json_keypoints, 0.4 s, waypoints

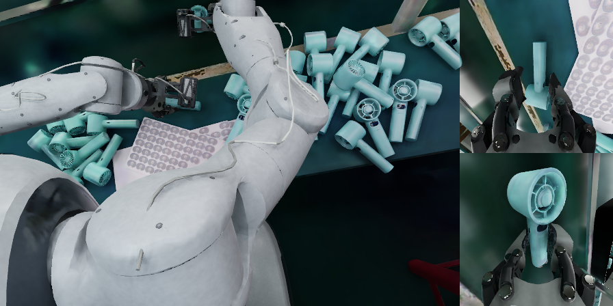R 606 -255 43, 62 27 -74, 78 -22 58, 30. L 366 -114 75, 21 -30 -93, -91 30 -30, 37. Camera 12 -343 800, 24 14 -96, -15 -97 -18
{"right": {"points": [531.9, -287.4, 131.0, 586.8, -249.1, 28.3, 625.8, -260.0, 57.1]}, "left": {"points": [340.7, -77.2, 187.1, 339.9, -105.1, 67.0, 391.1, -122.0, 83.9]}}

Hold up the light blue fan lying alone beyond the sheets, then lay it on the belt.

{"right": {"points": [532.2, -286.2, 130.8, 594.8, -249.7, 34.0, 618.5, -256.3, 51.6]}, "left": {"points": [339.7, -77.5, 183.8, 337.8, -105.3, 63.6, 390.0, -122.7, 80.6]}}
